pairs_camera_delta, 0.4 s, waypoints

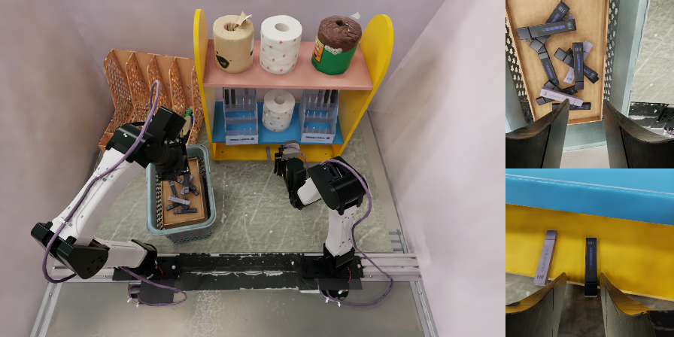R 114 -42 1099, -18 -70 69, 98 -14 11, 36. L -208 18 797, 6 13 99, 97 -22 -3, 36. Camera 951, 3 -51 -86

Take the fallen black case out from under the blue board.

R: position x=+6 y=+1 z=+3 rotation rx=-0.5 ry=+0.4 rz=+0.2 grip=-1 | L: position x=+0 y=+0 z=+0 rotation rx=+0.0 ry=-0.1 rz=-0.1 grip=-1
